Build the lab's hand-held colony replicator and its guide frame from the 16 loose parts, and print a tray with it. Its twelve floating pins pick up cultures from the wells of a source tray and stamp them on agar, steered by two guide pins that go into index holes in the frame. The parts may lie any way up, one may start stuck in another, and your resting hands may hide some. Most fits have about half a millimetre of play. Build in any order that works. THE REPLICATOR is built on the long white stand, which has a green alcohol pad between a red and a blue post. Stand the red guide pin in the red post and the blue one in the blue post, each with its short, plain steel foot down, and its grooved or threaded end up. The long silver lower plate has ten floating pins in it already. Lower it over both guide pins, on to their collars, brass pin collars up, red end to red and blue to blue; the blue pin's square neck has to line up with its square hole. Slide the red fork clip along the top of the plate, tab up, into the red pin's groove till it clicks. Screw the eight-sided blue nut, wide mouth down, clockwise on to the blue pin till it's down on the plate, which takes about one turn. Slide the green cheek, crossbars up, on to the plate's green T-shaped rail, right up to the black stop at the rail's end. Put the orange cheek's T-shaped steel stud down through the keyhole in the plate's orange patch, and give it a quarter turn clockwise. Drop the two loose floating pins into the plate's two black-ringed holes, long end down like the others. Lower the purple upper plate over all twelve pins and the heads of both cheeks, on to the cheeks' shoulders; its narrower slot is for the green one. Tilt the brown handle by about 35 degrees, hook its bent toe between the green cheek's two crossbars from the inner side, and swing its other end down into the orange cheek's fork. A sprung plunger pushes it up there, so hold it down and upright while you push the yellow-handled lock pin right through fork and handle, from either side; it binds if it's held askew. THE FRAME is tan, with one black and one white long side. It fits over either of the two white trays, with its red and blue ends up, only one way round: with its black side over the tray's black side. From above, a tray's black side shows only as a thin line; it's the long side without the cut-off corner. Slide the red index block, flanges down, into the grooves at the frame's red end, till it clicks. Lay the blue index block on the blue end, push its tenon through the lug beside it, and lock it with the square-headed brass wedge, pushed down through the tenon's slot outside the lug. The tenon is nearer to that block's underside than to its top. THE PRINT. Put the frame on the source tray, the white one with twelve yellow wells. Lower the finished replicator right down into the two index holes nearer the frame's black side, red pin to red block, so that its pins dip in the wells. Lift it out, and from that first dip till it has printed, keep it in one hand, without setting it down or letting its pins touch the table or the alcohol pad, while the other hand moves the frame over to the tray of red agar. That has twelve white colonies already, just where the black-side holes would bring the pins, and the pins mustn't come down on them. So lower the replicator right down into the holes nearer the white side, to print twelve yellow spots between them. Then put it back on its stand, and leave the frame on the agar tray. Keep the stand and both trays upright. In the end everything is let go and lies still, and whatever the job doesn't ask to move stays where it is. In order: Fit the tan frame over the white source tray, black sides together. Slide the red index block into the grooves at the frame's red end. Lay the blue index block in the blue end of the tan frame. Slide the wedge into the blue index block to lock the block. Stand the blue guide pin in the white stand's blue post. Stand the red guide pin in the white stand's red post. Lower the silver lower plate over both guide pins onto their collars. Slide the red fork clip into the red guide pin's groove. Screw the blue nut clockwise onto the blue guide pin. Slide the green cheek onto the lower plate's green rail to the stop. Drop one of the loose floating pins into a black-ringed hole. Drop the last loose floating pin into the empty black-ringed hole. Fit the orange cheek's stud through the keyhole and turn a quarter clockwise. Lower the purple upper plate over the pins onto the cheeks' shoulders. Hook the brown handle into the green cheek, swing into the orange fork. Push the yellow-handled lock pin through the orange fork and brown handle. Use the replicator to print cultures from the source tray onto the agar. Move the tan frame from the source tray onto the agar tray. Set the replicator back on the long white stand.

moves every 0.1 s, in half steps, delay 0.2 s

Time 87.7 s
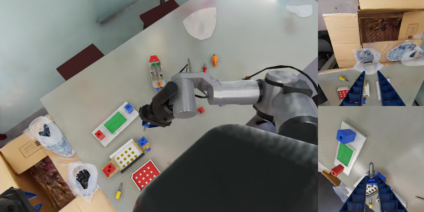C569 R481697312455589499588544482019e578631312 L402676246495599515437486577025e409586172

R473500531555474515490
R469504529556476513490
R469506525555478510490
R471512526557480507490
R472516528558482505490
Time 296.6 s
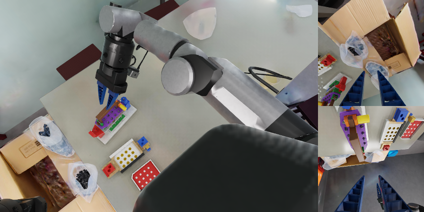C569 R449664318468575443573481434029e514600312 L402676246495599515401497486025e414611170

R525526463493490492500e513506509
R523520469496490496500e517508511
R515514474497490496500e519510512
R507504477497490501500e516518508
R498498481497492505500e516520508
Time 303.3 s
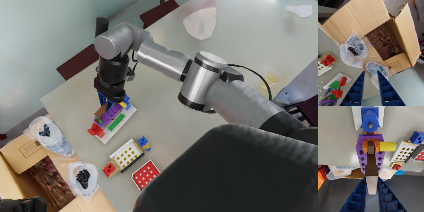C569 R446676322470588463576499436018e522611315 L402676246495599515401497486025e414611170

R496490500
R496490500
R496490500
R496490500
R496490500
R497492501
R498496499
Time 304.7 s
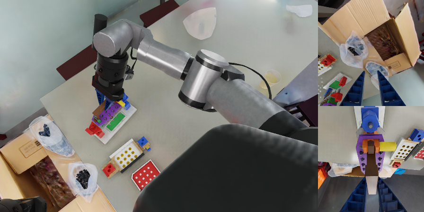C569 R445674321469588464576500435018e524612315 L402676246495599515401497486025e414611170

R540522413502510501490
R543524401501508503490
R543524403500510500490
R539520410500510500490
R533516418501508503490
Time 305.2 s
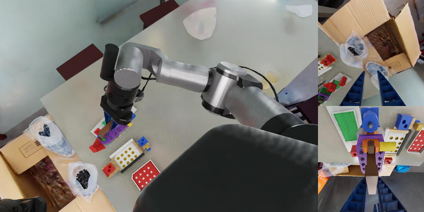C569 R454677299465588468568500427018e541626315 L402676246495599515401497486025e414611170

R527514433501506503490
R523514442499504502490
R515510456499504502490
R513508466
R505504482
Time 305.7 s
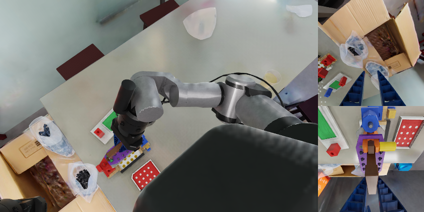C569 R460680283462587470564501423018e550634311 L402676246495599515401497486025e414611170

R500504491
R496502498
hold
hold
hold
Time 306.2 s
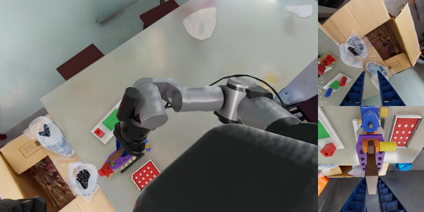C569 R461681281462588470563501423018e551635310 L402676246495599515401497486025e414611170

hold
hold
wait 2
R502504501
R502508501
R502512501
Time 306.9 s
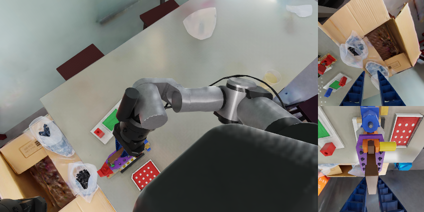C569 R461681281461587470563501423018e551635310 L402676246495599515401497486025e414611170

R502512501
R502510501
R500508500
R500506500
R501506498
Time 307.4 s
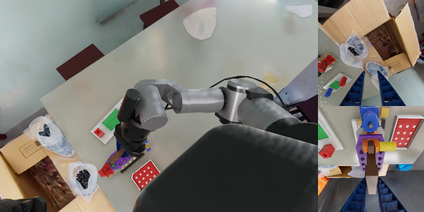C569 R461683281461587470563502423018e552636309 L402676246495599515401497486025e414611170

R500506500
R500508500
R500510500
R500512500
R500510500
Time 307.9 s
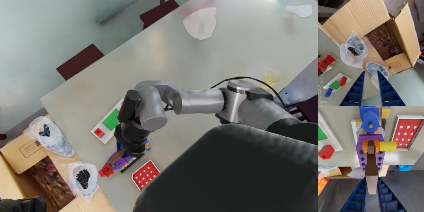C569 R461685281461587470563502423018e552637309 L402676246495599515401497486025e414611170

R500510500
R500512500
R500510500
R501510498
R501510498
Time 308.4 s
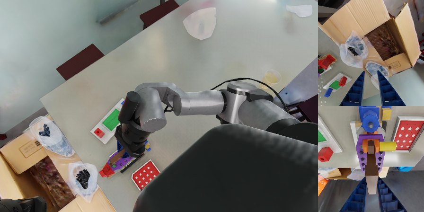C569 R461688281461587470563501423018e552637308 L402676246495599515401497486025e414611170

R503510499
R502506501
R502504501
R503504499
R503504499
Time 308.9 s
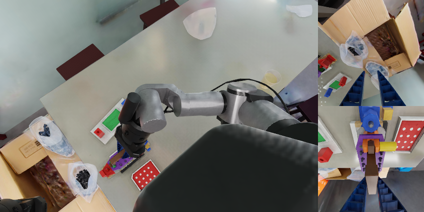C569 R460689281461587470563502423018e552638308 L402676246495599515401497486025e414611170

R503504499
R503504499
R504504500
R504504502
R504504502
R504504502
R502504501
R502504501
R503502499
hold
R502496501
R500488500
R500476500
R500466500
R497460501
R495460502
R495460502
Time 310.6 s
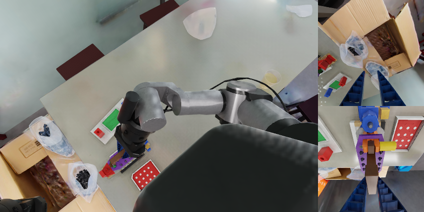C569 R461684281462588470563501423018e551637309 L402676246495599515401497486025e414611170

R496460503
R496472503
R496484503
R497492501
R497492501
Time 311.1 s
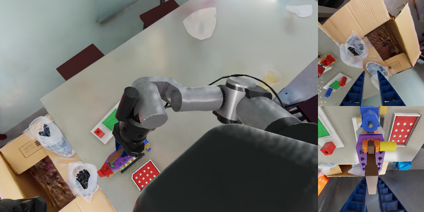C569 R461679281462587470563501423018e550635310 L402676246495599515401497486025e414611170

R497492501
R497492501
R497492501
R497494501
R497496501
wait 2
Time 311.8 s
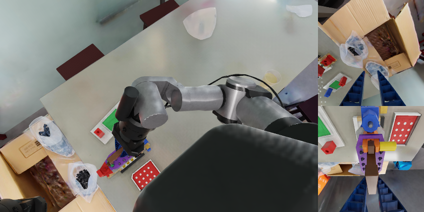C569 R461678281462587470563501423018e550634311 L402676246495599515401497486025e414612171

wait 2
R506478505 L519510512497508501500
R512456511 L536518523497518501500
R523438530 L560530537495530502500
R536432543 L572538543494534504500
R552448562 L591546555493542501540
R562466572 L598550559492546503540e500530583
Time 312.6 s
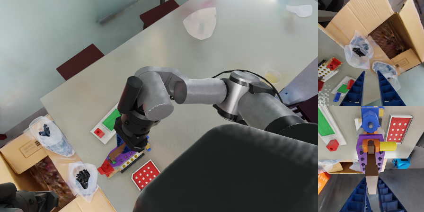C569 R465669284462587469564500423018e553631314 L410680251496599513400495500025e414616177

R572486579e587458528 L601550562492546503540e505526592
R575492578e590456521 L599550561491548500540
R576496581 L596550558491546500531
R576500581 L593548556493544501515
R574504580 L587544551493540501500
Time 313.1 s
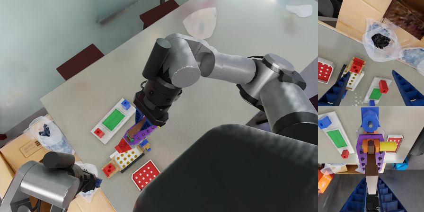C569 R481661301461587469565502424018e569622320 L434693267499600507408496540092e417624197

R574506580 L578540549493536501500e531506581
R576508581 L569536541496532500500e527500570
R576508581e555466494 L560530537496530500500
R576510576e546466494 L548526529496524500500
R572512575 L542522528498520499500
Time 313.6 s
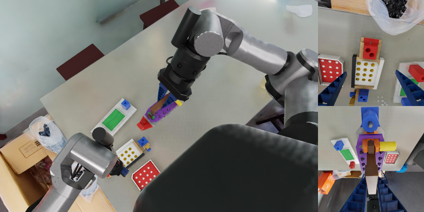C569 R499662321461587470565502424018e584615319 L454703279500600502427499568101e425629217

R565512567 L530518520498514499500
R561510558 L524514514498512499500
R550506548 L512508508500506500500
R542504541 L504502502
R532502530e510478503
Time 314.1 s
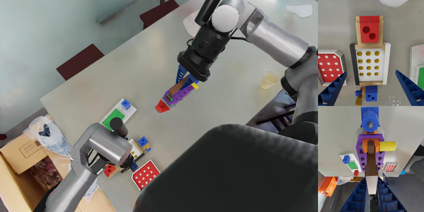C569 R516664338461587470564502423018e591609318 L463708284501600500437501578101e431630225

R526500524e510476503
R515502514
R508502506
hold
hold
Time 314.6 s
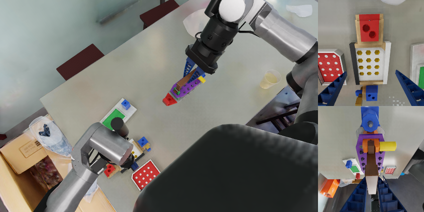C569 R520664343461587470564502423018e593606319 L463708284501600500437501578101e431630226

hold
L502518501
L502536501
L502542496
L502536496
L503530499
L503526499
